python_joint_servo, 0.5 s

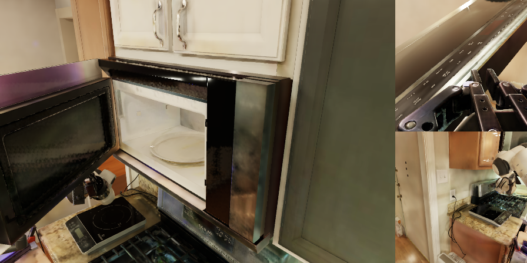R joints -12 44 -49 -103 -107 82 61, 246 -648 510, -43 -48 76, -35 -69 -63, 15. Camera -126 -1543 1008, 70 62 -35, 67 -74 0
arm.servo_j([-0.215, 0.770, -0.850, -1.790, -1.874, 1.429, 1.067])
arm.gripper.move(0.015)

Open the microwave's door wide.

arm.servo_j([-0.246, 0.862, -0.800, -1.771, -1.798, 1.350, 1.114])
arm.gripper.move(0.075)
